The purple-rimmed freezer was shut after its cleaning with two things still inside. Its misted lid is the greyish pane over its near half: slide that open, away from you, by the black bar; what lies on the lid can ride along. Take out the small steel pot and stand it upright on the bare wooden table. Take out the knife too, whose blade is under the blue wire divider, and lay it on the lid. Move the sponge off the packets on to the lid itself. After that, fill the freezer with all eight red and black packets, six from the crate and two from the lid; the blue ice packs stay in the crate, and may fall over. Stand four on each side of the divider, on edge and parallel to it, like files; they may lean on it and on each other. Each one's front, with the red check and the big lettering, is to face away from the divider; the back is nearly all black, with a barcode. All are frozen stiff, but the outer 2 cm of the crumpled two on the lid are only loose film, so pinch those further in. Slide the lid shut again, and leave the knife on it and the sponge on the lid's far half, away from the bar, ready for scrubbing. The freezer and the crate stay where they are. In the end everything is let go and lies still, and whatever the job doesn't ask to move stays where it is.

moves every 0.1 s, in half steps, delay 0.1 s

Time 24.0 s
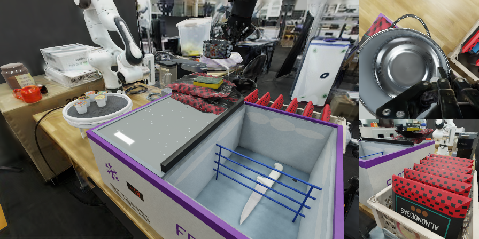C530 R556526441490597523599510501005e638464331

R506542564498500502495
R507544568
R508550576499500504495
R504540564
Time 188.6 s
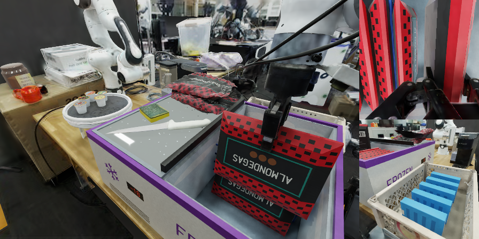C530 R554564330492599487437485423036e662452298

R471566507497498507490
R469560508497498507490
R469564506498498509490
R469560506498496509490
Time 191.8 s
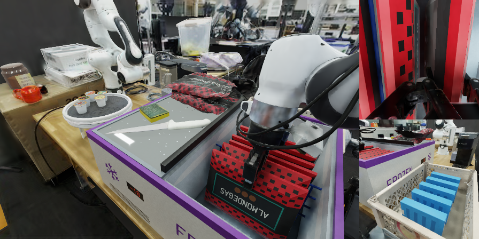C530 R550593330489598486438482423036e644456309

R505516503500500500513
R505516503500500500513
R511518504500498500506
R517524503
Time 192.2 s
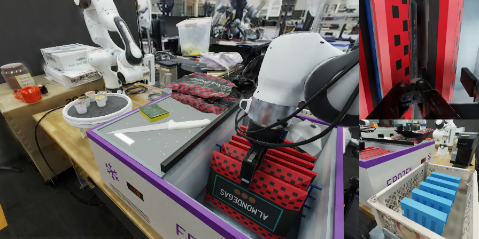C530 R548592331488598486439481423049e644456309

R518524501
R518524501
R518524501
R518524501
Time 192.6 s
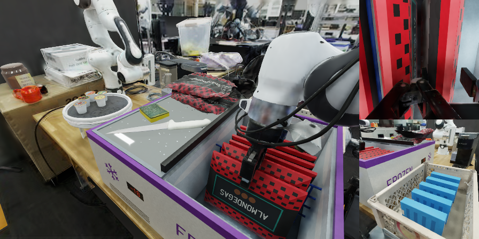C530 R548592331487598486439481423049e645455309

R518524501
R518524501
R519498503
R521472504
R521438506
R522408500
R525380505496502499500
R529362515494502501500
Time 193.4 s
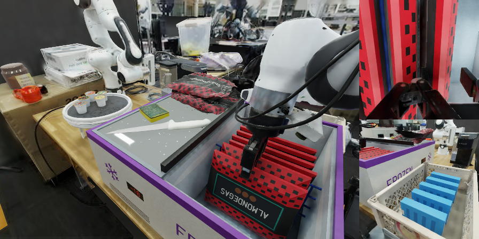C530 R548582335486598486439480423049e650454306

R537392536489504506500
R543430547483504509500
R545466555479504510500
R538492538483502505500
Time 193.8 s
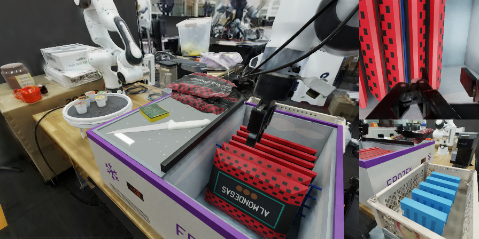C530 R553567346479596482438473426049e658452303

R533498537481502508500
R527496536481502510500
R529494545478502512500
R523496534481502508500
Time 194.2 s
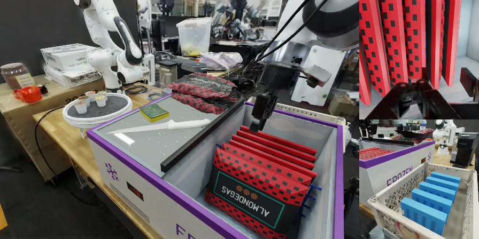C530 R558566357472593476439463430049e660452305

R520496541481502508500
R516496544479502510500
R516496552476502511500
R512498541479502508500
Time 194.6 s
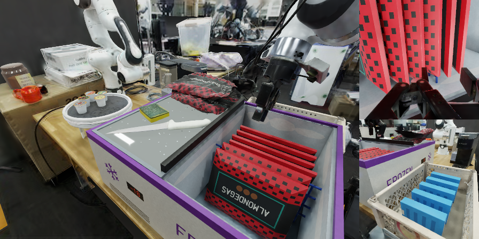C530 R563563367464589471440454434049e660452308

R510498545479502508500
R509498547478502510500
R512496555476502513500
R508498543479500510500
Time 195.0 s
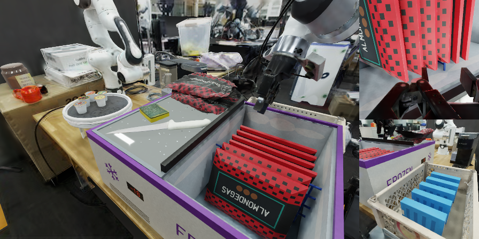C530 R568562378457583466442445439049e658453313

R509500547478500510500
R505498550478500510500
R507496558476500513500
R503498546478500510500
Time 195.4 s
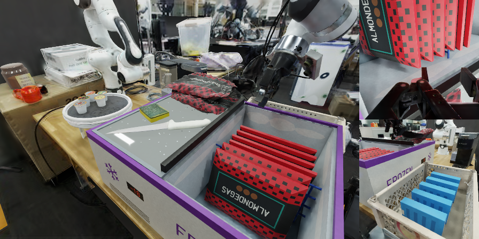C530 R572560389450577461446437445049e655455320

R503498550478500510500
R504498552476500511500
R505496562474500513500
R501498549478500510500
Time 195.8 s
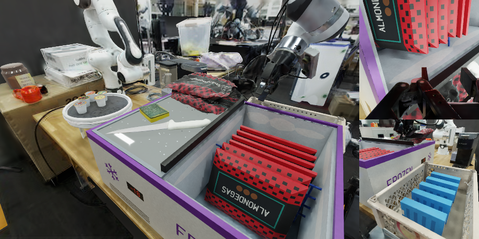C530 R576558400443570457450429451049e653458328

R498500555478500510500
R495500558476500513500
R496496566474500515500
R494500554476498511500
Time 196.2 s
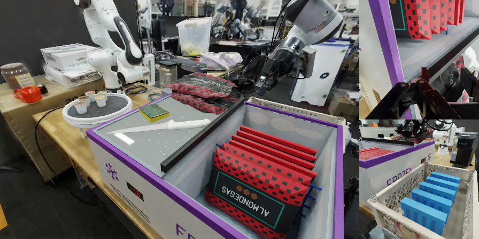C530 R579557412436562454454422457049e650463338

R482502558474498513500
R469502563472500515500
R459502573471500518500
R462506556474498513500
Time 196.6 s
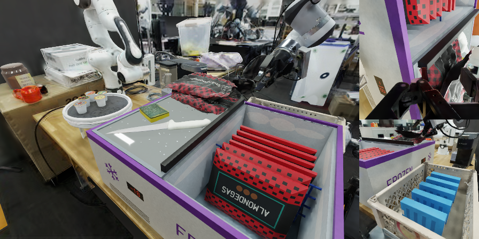C530 R580556423429552452461415465049e649471349

R447508553474498513515
R430508552472498515515
R417504556471500518512
R426504542472500513500
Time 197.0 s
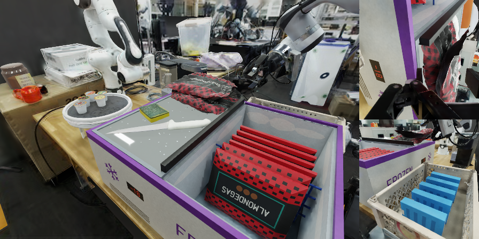C530 R575556434424541450470409471064e648481360

R422508539472498511511
R416506532472498511511
R414502528472498511508
R421504523473498509500
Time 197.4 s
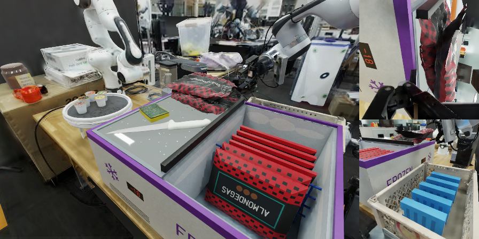C530 R566557442419531450477405478075e647492368

R434502514477496506500
R445500508479496506505
R450498503478496504505
R453496499480494504500
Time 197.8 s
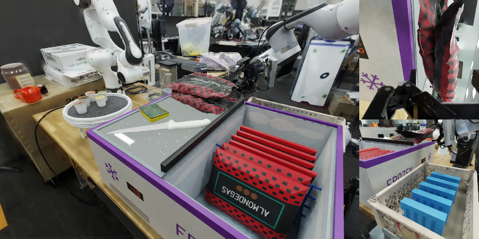C530 R560559446417525450482403481080e646501372

R457496496480494502500
R458496494480494502500
R460496493480496502500
R460496491480496502500
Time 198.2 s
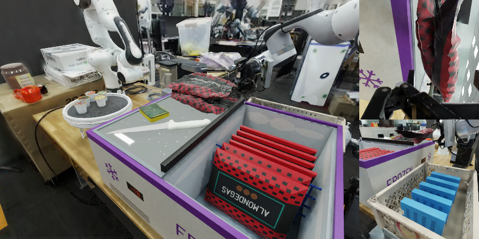C530 R557559449416522450485403483080e646506374

R463496489482494501500
R467496486482494499500
R472496483483494497500
R476496480483494497500
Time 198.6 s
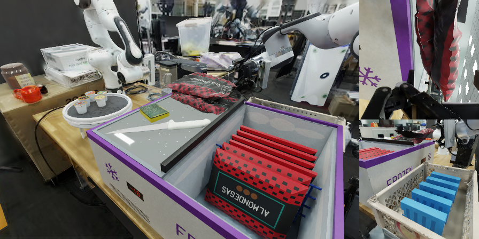C530 R555559450416520450486402484080e645509375

R478494478483494497500
R478494478483494497500
R480498481485496497500
R486500488489498496500
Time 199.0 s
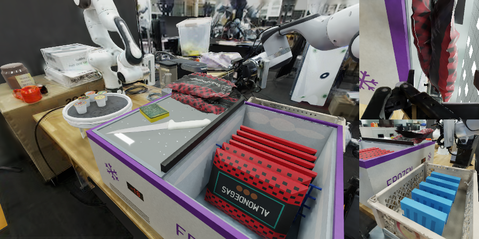C530 R553558448417518447486402488080e645511376

R493502493493498497500
hold
hold
hold
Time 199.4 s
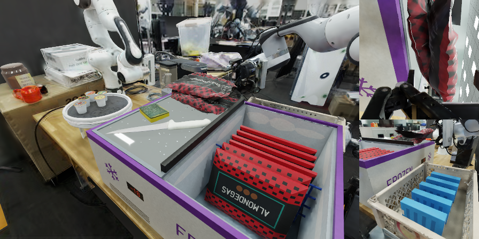C530 R552558447417517446486401491080e645512376

hold
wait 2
R484498489502494498500
R466496480502490498500
R452500472502490498500
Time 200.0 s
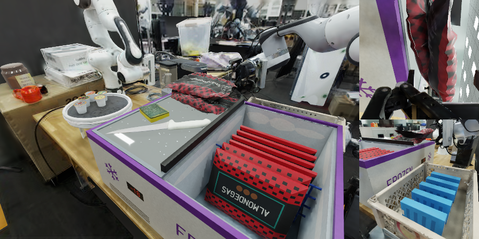C530 R551557446418517445486401491080e644513376

R450506471502492498500
R458512471502494498500
R468512480
R480512492
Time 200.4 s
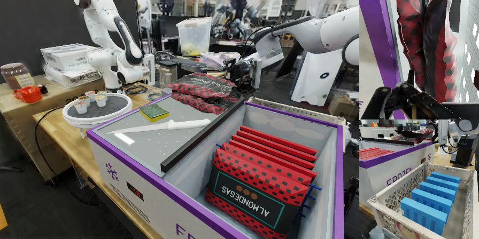C530 R544557441421516441487401491080e641514375

R485512495
R485512497
R483512495
R485512495
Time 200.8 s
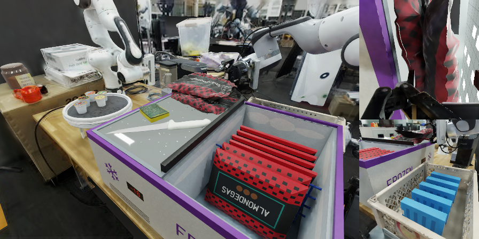C530 R542557440421516440487401491080e640514375

R484514493
R484514491
R484514493
R489510494
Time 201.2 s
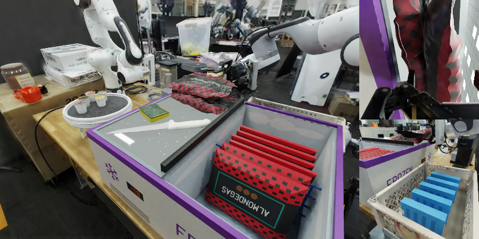C530 R540558439421516440487401491080e639515374

R493508497
R496508499
R498506498
R498506498504504497460
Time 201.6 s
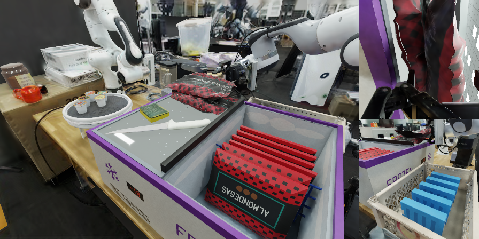C530 R539559439421516441486401491080e639514374

R499504496504502497460
R499502496502500500460
R501500496502500500460
R502502498502500502460
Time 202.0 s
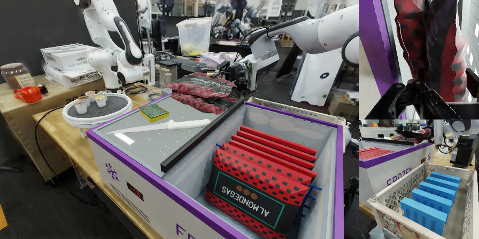C530 R539560439421518442484402490046e638513374

R500498498500500502460
R498492498500500502461
R498492498498500502462
R498494500498500502463
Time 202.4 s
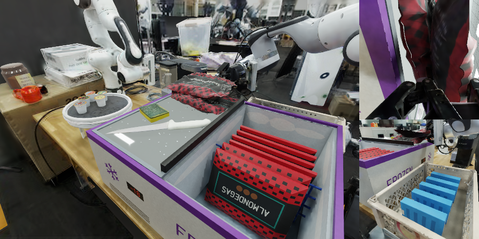C530 R539560438421519442485402490036e639512374

R498496500500500502464
R498496500
R498496500
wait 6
R503470504
R505440507
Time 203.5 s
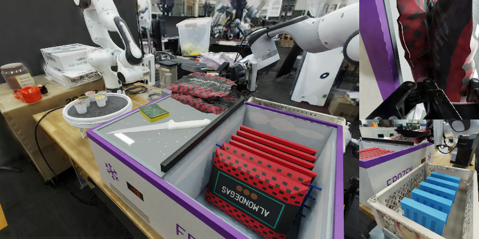C530 R539559438421518442486402489035e639510373

R512404490503500495490
R521376470506500491490
R530388444510500486490
R534408422511500482490
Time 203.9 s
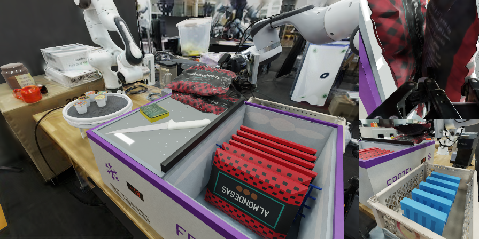C530 R540546437421521442485402484032e639502369

R535428406513500481490
R530454421512502486490
R532460419512502486490
R536462418514502485490
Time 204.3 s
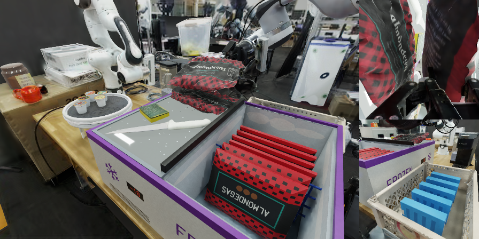C530 R542538426424532443478405477032e641484359

R538456411515502485490
R533458429514502489490
R533452427514504489490
R535452424516504489490
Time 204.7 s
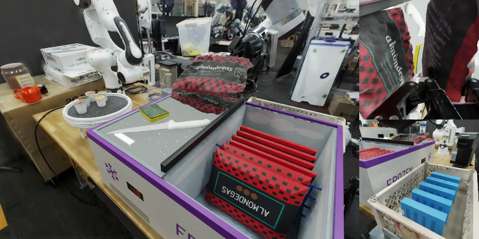C530 R545534415426541446472409470032e643472348

R538450418518502487490
R532456433514502489490
R532452429516502489490
R532452429518504488490
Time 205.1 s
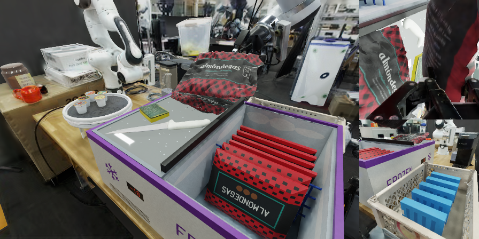C530 R548530404429549449467413463032e648462335

R534450422520504486490
R529454438514504489490
R528450434514504487490
R526450432514506485490
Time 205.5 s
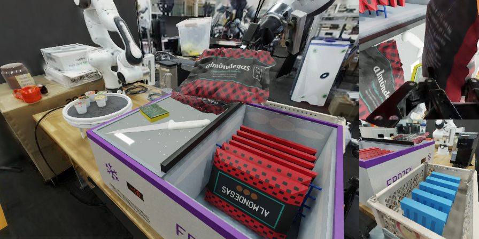C530 R551526393433557453463419454032e654456323

R526450424517506485490
R519454439514508487490
R518450436514508487490
R520450435516508487490
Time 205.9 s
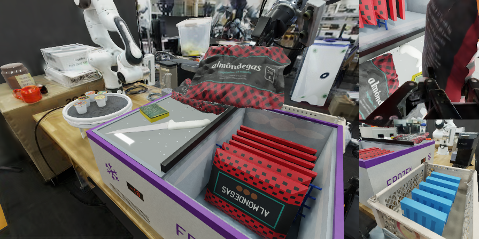C530 R554523381437565457459425448032e660453312

R523448429517508485490
R518452446514508489490
R515454440516508489490
R513458437518508488490
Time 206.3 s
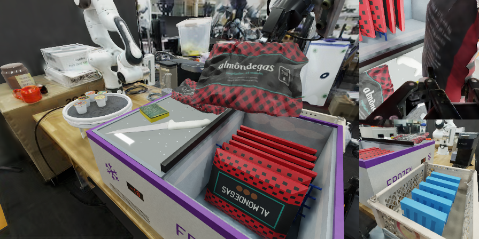C530 R556520370441572462455432442032e667452301

R511460429522508486490
R506462446516508489490
R502466443518508488490
R497474442520510488490
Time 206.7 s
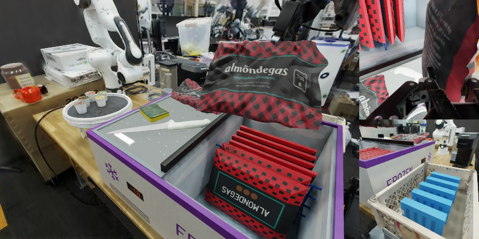C530 R557518358447578468451441436032e673452291

R494478434524510485490
R493476450519510490490
R487482450521508490490
R483488450521508492490
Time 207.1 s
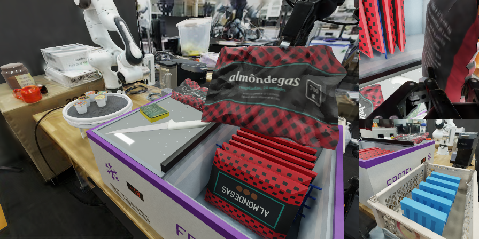C530 R557520346453585475447450431032e677454283

R475496444524508489490
R476488458519508492490
R472492458519508492490
R471490467519508494490
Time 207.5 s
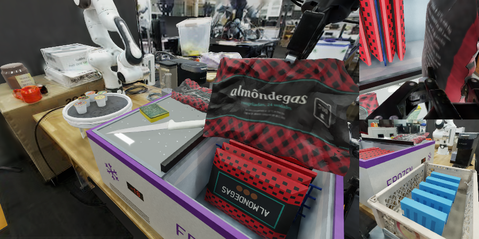C530 R555525335459589483444460427032e680456278

R468492469519508494490
R466490472518508497490
R470484481516508497490
R472478489514508499490
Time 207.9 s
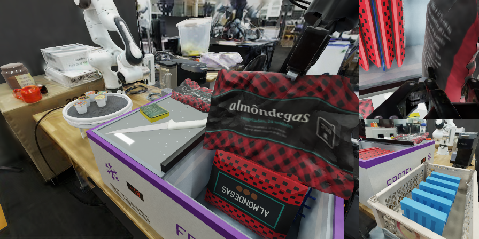C530 R552530328463592489442468425032e680456275

R473474495513506502490
R473470499511506502490
R474470501509506502490
R474468501509506502490
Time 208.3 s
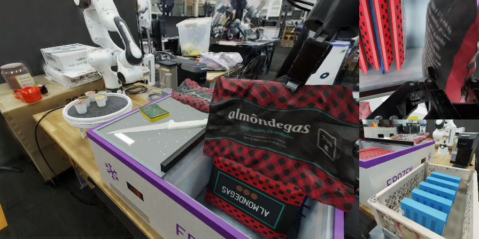C530 R551532325465594492442472424032e680457274

R474468501509506502490
R472468501509506502490
R472468503509506504490
R473464509507506505490e491502494
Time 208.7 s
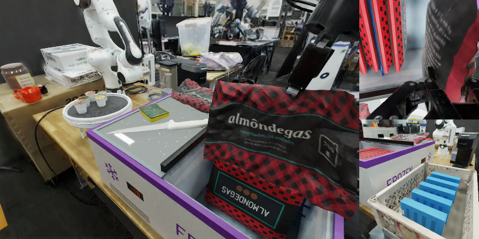C530 R551533323467594494441475423032e679457273

R476462513507506505490
R477460517505508505490
R477458519505508505490
R477458519505508507490
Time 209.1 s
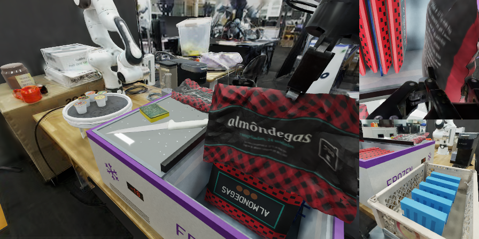C530 R550533322467594495441475423032e679457273

R479460516505506505490
R484470511
R491484506
R496496501
